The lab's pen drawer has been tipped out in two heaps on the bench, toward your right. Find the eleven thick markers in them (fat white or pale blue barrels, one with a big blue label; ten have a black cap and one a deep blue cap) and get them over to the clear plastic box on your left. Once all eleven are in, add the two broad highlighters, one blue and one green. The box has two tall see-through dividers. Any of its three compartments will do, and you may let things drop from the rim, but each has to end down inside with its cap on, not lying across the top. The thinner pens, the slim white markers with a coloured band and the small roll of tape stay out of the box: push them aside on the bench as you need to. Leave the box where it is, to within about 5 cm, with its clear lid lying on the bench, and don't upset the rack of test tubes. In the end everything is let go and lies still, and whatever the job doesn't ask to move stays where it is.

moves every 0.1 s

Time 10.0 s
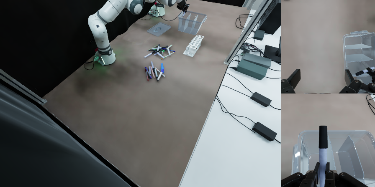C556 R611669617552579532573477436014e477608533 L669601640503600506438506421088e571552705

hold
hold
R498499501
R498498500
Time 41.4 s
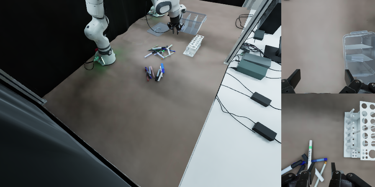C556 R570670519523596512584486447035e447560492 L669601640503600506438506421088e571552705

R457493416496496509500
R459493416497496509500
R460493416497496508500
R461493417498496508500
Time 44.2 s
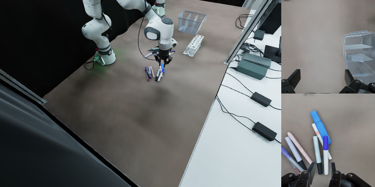C556 R534689439500600500590500457035e441560477 L669601640503600506438506421088e571552705

R497498500
R497498500
R497498501
R498498501
R498498501
R503507508
R508516515500499500500
R512525520
R516534523500499500500
R514548516
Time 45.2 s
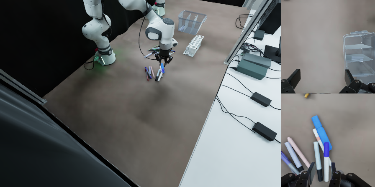C556 R536693445499600500591501459035e443561477 L669601640503600506438506421088e571552705

R512559508
R508558502
R505552499
R503539499
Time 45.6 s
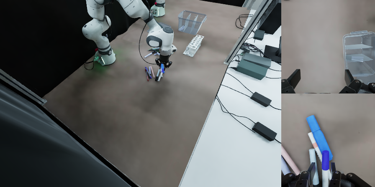C556 R537707446498600501592502460035e450566473 L669601640503600506438506421088e571552705

R503527500
R504515500
R505509500
R505506500
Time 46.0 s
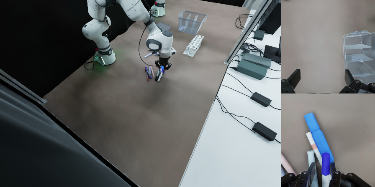C556 R537711446498600501592502460035e452568471 L669601640503600506438506421088e571552705

R505505500
R505505500
R505505499
R504506500
R502506500
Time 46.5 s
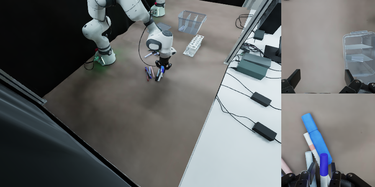C556 R538712446499600500591501459035e453568471 L669601640503600506438506421088e571552705

R501504500
R501502500
hold
R501498499
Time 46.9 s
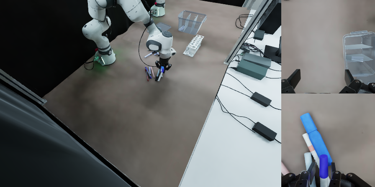C556 R538713446500600500591500459035e453569471 L669601640503600506438506421088e571552705

R501498499
hold
hold
hold
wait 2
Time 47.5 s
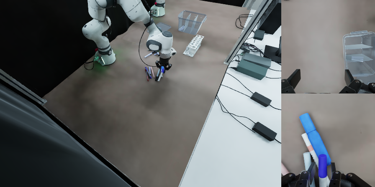C556 R538713446500600500591500459035e453569471 L669601640503600506438506421088e571552705

R499499500500500500465
R499499500500500500465
R499499500500500500467
R499499500500500500484
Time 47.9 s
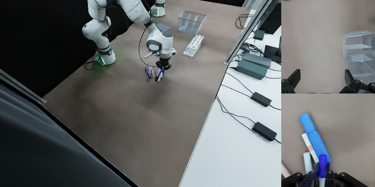C556 R538713446500600500591500459014e453569471 L669601640503600506438506421088e571552705

R499491500500500500486
R499482500500500500486
R500465503500500500486
R499449506
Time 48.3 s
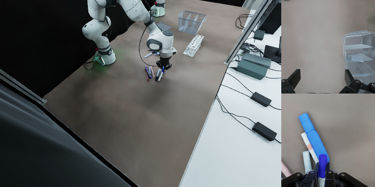C556 R539710445500600500591500459014e452568472 L669601640503600506438506421088e571552705

R505432524501500499490
R510423541503501497490
R516423560506503495490
R519428570507504494490
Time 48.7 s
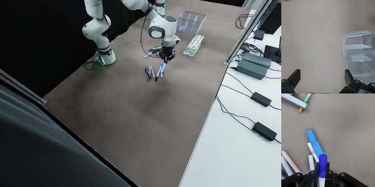C556 R545690455503600500591497459014e444561479 L669601640503600506438506421088e571552705

R520434575508504493490
R521438576509504492490
R522441575510505492490
R523442574510505491490
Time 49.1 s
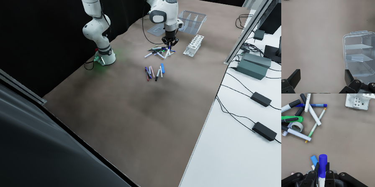C556 R553672476512599506589492455014e438556488 L669601640503600506438506421088e571552705

R524445576510505491490
R525447578511505490490
R526452581512505490490
R528456583512505490490
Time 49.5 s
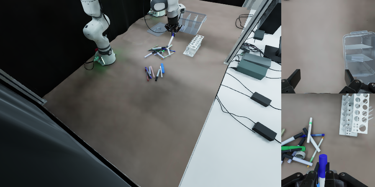C556 R562657499522597513586487451014e434555493 L669601640503600506438506421088e571552705

R531463584512505489490
R533468586512505489490
R534476587513505489490
R537482589514505489490
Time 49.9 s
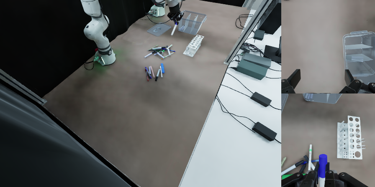C556 R570647524534592519582481446014e435555497 L669601640503600506438506421088e571552705

R540490590515505489490
R543497590514505490490
R545501589513504490490
R546503589512504490490
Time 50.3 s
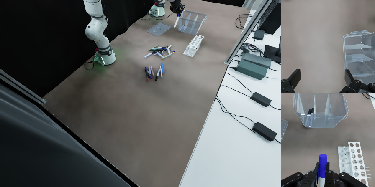C556 R580644551545585527577478440014e443558499 L669601640503600506438506421088e571552705

R547503588512504490490
R548503587512504491490
R548502586511504491490
R549502586510503491490
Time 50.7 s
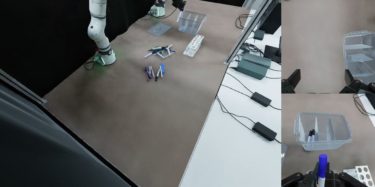C556 R590645577554577533572478435014e455566506 L669601640503600506438506421088e571552705

R549501587509503491490
R550501588509503491490
R551507587508503492490
R553514585507503492490
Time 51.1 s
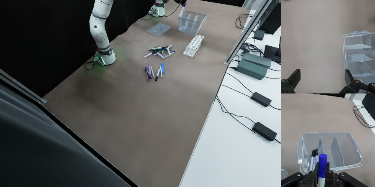C556 R600646603560571537569478431014e466579519 L669601640503600506438506421088e571552705

R551522574506502493490
R548527563504502495490
R540523543503502496490
R533514527502502497490
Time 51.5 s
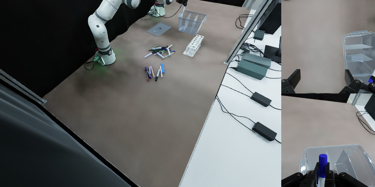C556 R609655622562568539568478430014e474598531 L669601640503600506438506421088e571552705

R525504512502502497490
R518497504
R513494500
R509495498
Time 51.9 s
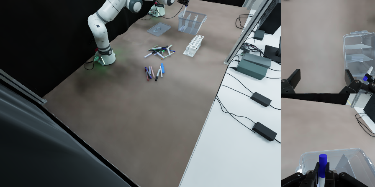C556 R613655624564566539567477430014e476605534 L669601640503600506438506421088e571552705

R506497499
R505499499
R505500499
R504501500
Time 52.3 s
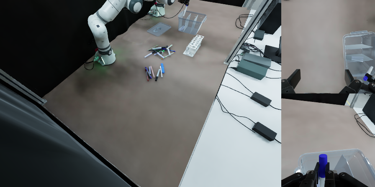C556 R614655624564566539567477429014e476606534 L669601640503600506438506421088e571552705

R503501500
hold
hold
hold
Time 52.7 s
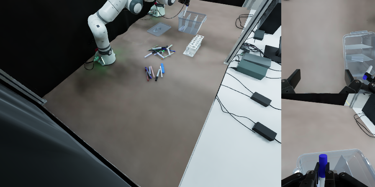C556 R615655624565566539566477429014e477608534 L669601640503600506438506421088e571552705

hold
hold
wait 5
R499500499500500501521
R499499499500500501521
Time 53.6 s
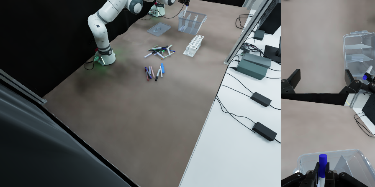C556 R615655624565566539566477429019e477607534 L669601640503600506438506421088e571552705

R495498491500500500521
R492495484500500500510
R482491463499499501500
R473488443498498503500
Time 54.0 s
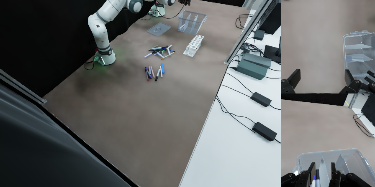C556 R615654620565565539566477428035e476603531 L669601640503600506438506421088e571552705

R461487423495497505500
R449486412493496506500
R440491407492494507500
R434497407491493508500
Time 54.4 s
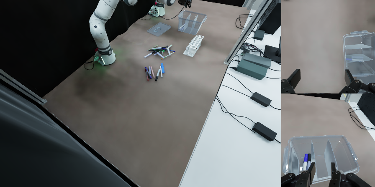C556 R609650596562570536568477430035e471584517 L669601640503600506438506421088e571552705

R432506408491493508500
R433512410491493509500
R434516411491493509500
R436518412491493510500
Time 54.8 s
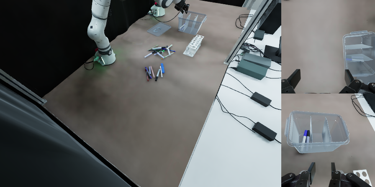C556 R596652570554577533573477436035e461570502 L669601640503600506438506421088e571552705

R438517412490493510500
R439516412490493510500
R440515413490493510500
R441514414490493509500
